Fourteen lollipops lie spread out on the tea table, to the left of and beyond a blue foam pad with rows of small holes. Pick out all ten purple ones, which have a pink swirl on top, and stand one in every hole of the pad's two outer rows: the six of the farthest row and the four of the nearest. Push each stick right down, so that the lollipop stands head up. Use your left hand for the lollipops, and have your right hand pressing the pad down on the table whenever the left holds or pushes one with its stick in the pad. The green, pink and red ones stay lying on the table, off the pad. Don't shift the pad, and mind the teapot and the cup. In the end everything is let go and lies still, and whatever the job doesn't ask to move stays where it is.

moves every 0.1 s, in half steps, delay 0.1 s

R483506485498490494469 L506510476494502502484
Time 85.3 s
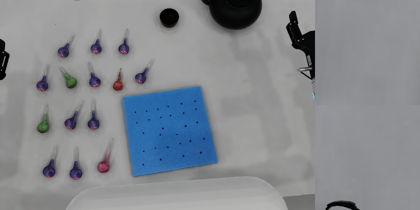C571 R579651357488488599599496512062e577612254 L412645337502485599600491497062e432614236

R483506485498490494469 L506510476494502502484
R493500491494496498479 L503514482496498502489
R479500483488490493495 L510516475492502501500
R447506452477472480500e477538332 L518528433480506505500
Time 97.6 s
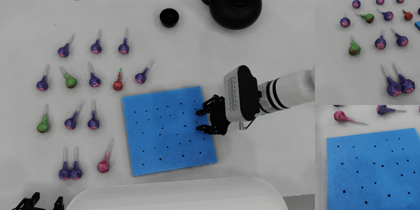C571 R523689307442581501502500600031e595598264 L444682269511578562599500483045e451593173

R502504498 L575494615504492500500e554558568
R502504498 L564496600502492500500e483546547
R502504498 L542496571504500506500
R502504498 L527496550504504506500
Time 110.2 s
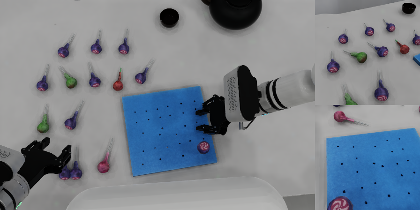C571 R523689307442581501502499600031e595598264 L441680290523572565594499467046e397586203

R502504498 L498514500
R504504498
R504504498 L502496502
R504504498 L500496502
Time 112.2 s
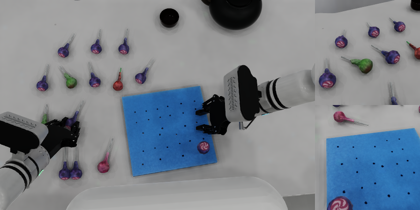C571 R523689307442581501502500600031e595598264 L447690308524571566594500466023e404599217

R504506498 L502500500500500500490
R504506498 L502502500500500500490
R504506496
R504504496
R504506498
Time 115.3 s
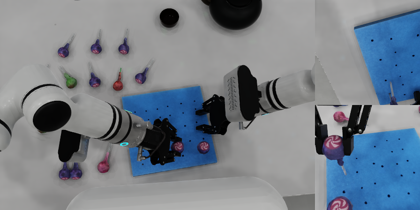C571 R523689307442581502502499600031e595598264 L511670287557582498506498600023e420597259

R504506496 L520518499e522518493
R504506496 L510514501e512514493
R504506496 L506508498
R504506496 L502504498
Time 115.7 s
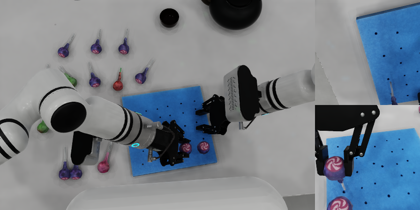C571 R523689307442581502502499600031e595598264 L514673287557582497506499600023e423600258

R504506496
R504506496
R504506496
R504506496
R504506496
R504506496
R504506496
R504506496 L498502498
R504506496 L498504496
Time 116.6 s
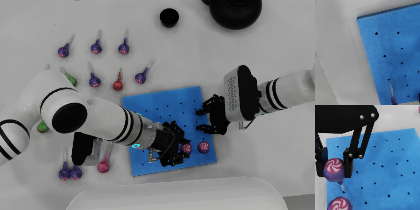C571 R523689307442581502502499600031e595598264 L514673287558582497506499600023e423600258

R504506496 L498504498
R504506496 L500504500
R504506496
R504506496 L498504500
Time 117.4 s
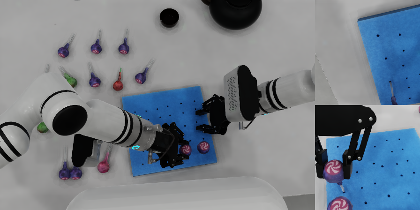C571 R523689307442581502502499600031e595598264 L514674286558582498506498600023e423600258

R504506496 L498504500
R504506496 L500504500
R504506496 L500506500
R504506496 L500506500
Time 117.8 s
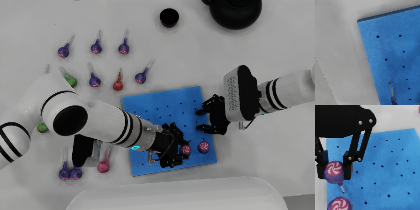C571 R523689307442581502502499600031e595598264 L514675287558582498506498600023e424601257

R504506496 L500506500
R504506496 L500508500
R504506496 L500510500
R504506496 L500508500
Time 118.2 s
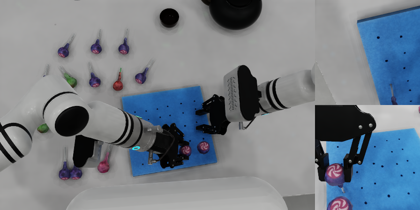C571 R523689307442581502502499600031e595598264 L514676286558582498506498600023e424601257

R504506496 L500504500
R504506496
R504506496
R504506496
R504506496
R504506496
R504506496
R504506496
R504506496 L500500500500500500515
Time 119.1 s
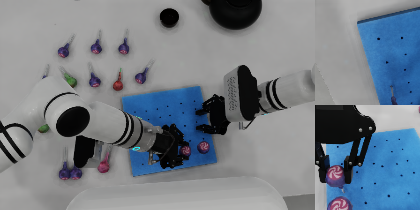C571 R523689307442581502502499600031e595598264 L514677286558582498506499600023e424601257

R504506496 L500500500500500500515
R504506496 L488486499500500500512
R504506496 L478474499
R504506496 L444464492508506503500
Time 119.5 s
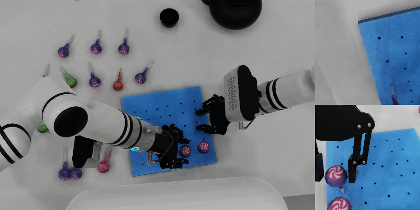C571 R523689307442581502502499600031e595598264 L513675286558581497507498600036e422600256

R504506496 L419460487516510503500
R504506496 L399472481540524507500
R504506496 L393484479561538510500
R504506496 L393494475571540515500e418478368
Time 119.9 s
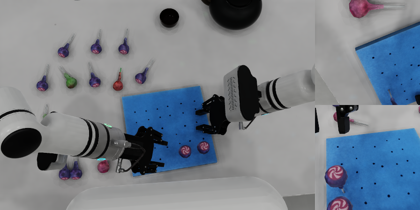C571 R523689307442581502502499600031e595598264 L499668283557582507522477595037e409596247

R504506496 L395498475571538519500e436476346
R504506496 L400504469568534526500
R504506496 L400508469566532532500
R504506496 L402512468561534542500
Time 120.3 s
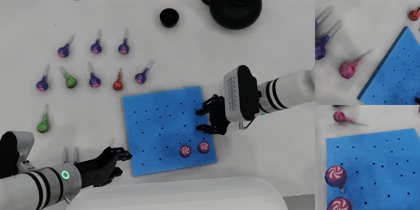C571 R523689307442581502502499600031e595598264 L479667278550580534553441560037e397590218

R504506496 L400514465557534550500
R504506496 L404516464549536555500e539462366
R504506496 L404522462542536559500e552464381
R504506496 L402526464534536560500
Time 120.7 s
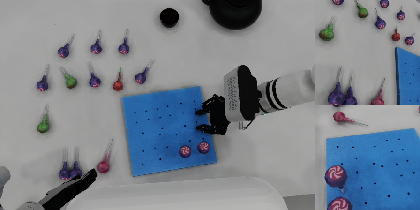C571 R523689307442581502502499600031e595598264 L460670273534577554586451516037e400582192

R504506496 L406530462528542564500
R504506496 L416534468520540557500
R504506496 L428538471513534547500
R504506496 L453532483506520526500
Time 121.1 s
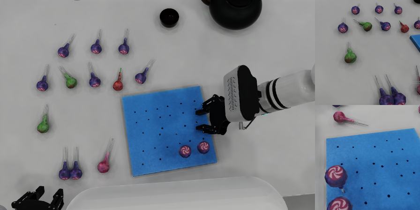C571 R523689307442581502502499600031e595598264 L442677266518577562598491483037e408578179

R504506496 L475530490503508510500
R504506496 L490514499
R504506496 L496504500
R504506496 L500498504
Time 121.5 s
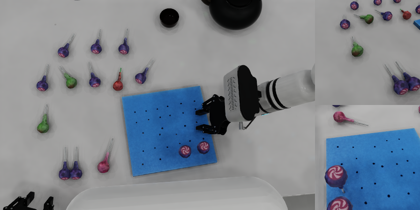C571 R523689307442581502502499600031e595598264 L437682264516577562597500476037e411579177

R504506496
R504506496
R504506496
R504506496
R504506496
R504506496
R504506496
R504506496
R504506496 L519514513
R504506496 L540528525
R504506496 L544534535
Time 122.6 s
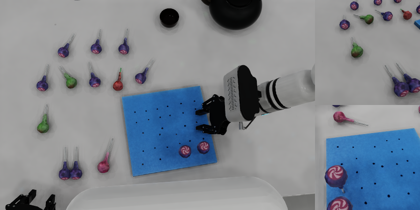C571 R523689307442581502502499600031e595598264 L439683266515577562597500476037e412582178

R504506496 L529534540
R504506496 L514526535
R504506496 L510516527
R504506496 L503510516
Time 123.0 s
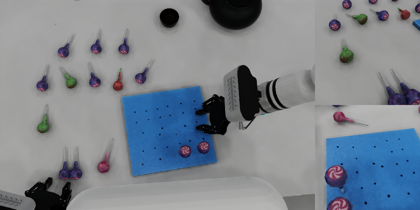C571 R523689307442581502502499600031e595598264 L443689273515577563597500476037e413590184

R504506496 L501506512
R504506496 L497504508
R504506496 L496502506
R504506496 L488502501
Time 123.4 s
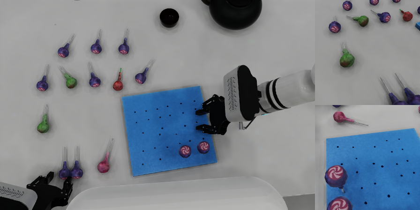C571 R523689307442581502502499600031e595598264 L443690276516576563597500476037e411592187

R504506496 L482502501
R504506496 L478502505
R504506496 L480502505
R504506496 L482500505
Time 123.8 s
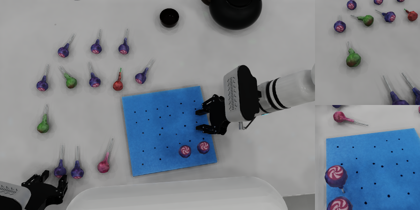C571 R523689307442581502502499600031e595598264 L440690277515577563597500476037e410591188

R504506496 L484500503
R504506496 L488500503
R504506496 L492500499
R504506496 L495496488
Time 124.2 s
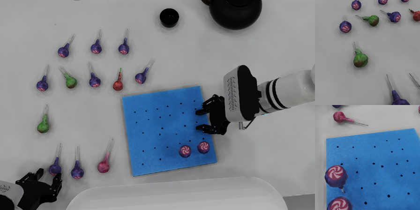C571 R523689307442581502502499600031e595598264 L437690277515577562597500476037e408590189

R504506496 L494492476
R504506496 L497484456
R504506496 L498476444
R504506496 L499478446
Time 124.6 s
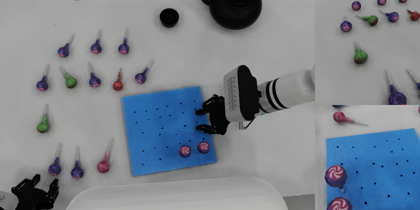C571 R523689307442581502502499600031e595598264 L437687272516576563597500476037e409587184

R504506496 L499482454
R504506496 L502486470
R504506496 L501492480
R504506496 L501496490
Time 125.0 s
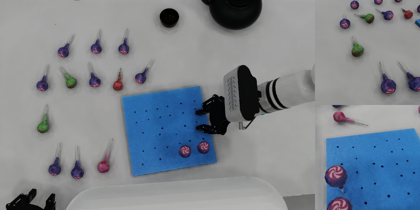C571 R523689307442581502502499600031e595598264 L437683265515577563597500476037e412581178

R504506496 L500500494
R504506496
R504506496
R504506496
R504506496
R504506496
R504506496
R504506496
R504506496
R504506496 L505504520500500500509
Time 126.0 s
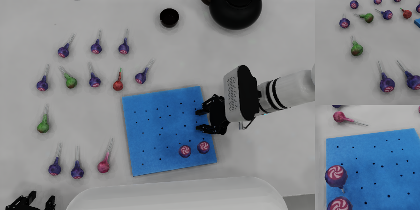C571 R523689307442581502502499600031e595598264 L437683264515577562597500476037e411582179

R504506496 L507508543500500500509
R504506496 L514512565500500500506
R504506496 L517518571
R504506496 L516520561
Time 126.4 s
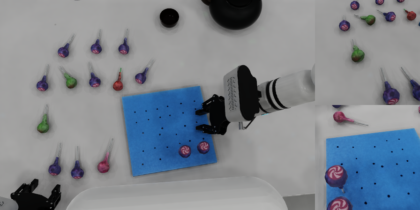C571 R523689307442581502502499600031e595598264 L438686274515577562597500477045e408586185

R504506496 L511520545
R504506496 L508516527500500500489
R504506496 L507512518500500500489
R504506496 L507506509500500498470
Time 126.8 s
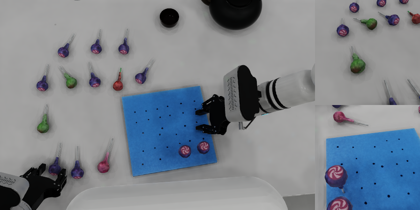C571 R523689307442581502502499600031e595598264 L439689280515577562597501476039e407591192

R504506496 L504502504500500498476
R504506496 L504500502500500498485
R504506496 L504500502500500500490e506504494
R504506496 L504500502500500500490e508504495
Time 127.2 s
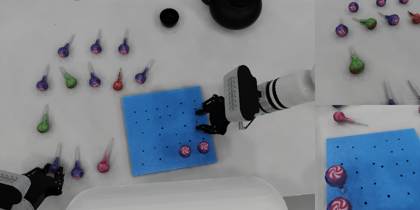C571 R523689307442581502502499600031e595598264 L440690281515577562597501476023e407592193

R504506496 L504500500500498498490
R504506496
R504506496
R504506496
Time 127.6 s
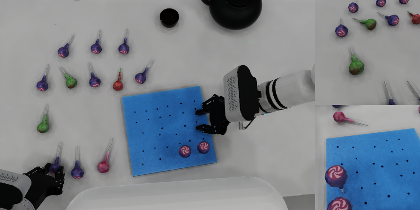C571 R523689307442581502502499600031e595598264 L440690281515577562597500476023e408592192

R504506496
R504506496
R504506496
R504506496
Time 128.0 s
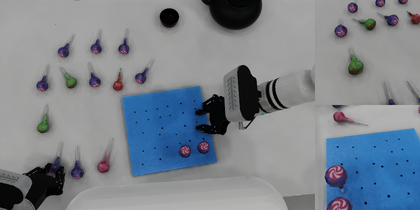C571 R523689307442581502502499600031e595598264 L440690281515577562597500476023e408592192

R504506496
R504506496 L504476498500498498490
R504506496 L508452497498496496490
R504506496 L522438495488482475490
R504506496 L532436494479466459490
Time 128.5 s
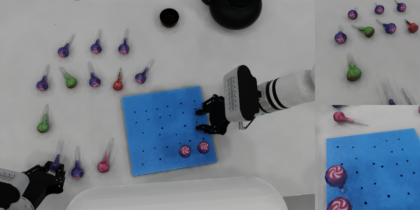C571 R523689307442581502502499600031e595598264 L442683281517577562598494480023e405590192

R504506496 L550438501471460450490e460472535
R504506496 L562446502466458444490
R504506496 L572454505462460441490
R504506496 L574462505459462445490
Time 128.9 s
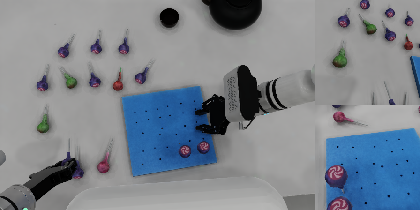C571 R523689307442581502502499600031e595598264 L456671280533581549586453520023e397585201

R504506496 L578470507453462449490e490518565
R504506496 L582474505449462451490e502530566
R504506496 L588480506445460452490
R504506496 L588486508443462458490
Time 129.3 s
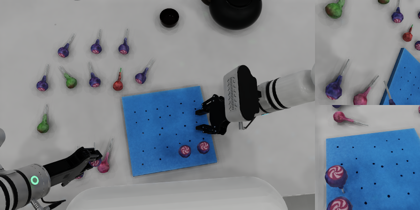C571 R523689307442581502502499600031e595598264 L469666281548581535557442557023e396588213

R504506496 L592492510440462464490
R504506496 L596496508440460466490e554562570
R504506496 L590504508448464473490e563560552
R504506496 L584510505453466479490
